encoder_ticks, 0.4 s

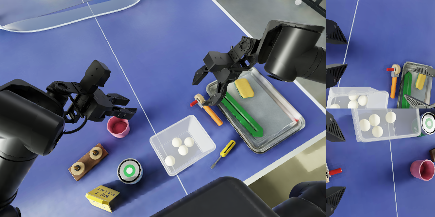R joints -96 -89 96 -127 -37 38 62, 391 -275 159, 9 42 -90, 99 -12 5, 86. L joints -68 33 -49 -116 39 86 -45, 439 -15 207, 10 -57 -82, -98 -21 2, 39. Camera 145 5 756, 39 -20 -90, -45 -89 0
953,1034,3136,604,1630,2480,2749,86,1274,2421,1491,725,2490,3025,1538,39

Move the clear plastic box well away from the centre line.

939,953,3132,601,1453,2662,2533,86,1213,2270,1396,791,2657,3066,1690,38
